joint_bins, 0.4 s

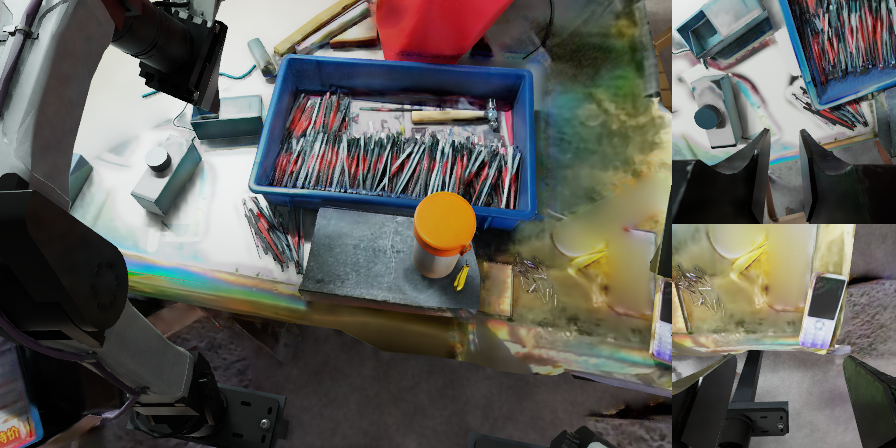R joints -26 72 67 -60 -9 -23, 241 -333 174, 44 -4 -90, -3 -100 3, 86. L joints 10 99 101 -68 13 26, 369 275 217, 43 -15 -89, -31 -95 1, 24. Camera -6 -10 693, 42 15 -90, 18 -98 -8

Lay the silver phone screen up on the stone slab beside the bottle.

105 161 89 187 136 136 255 128 128 128 128 128 128 71
